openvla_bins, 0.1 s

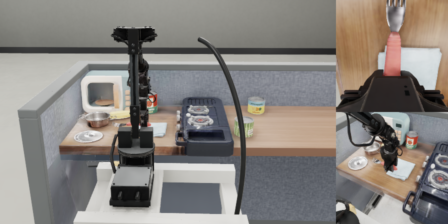R -79 35 1278, 1 87 48, 3 -48 87, 22. Camera 530, 0 -94 -35

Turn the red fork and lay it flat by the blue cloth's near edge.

128 129 128 128 128 128 0
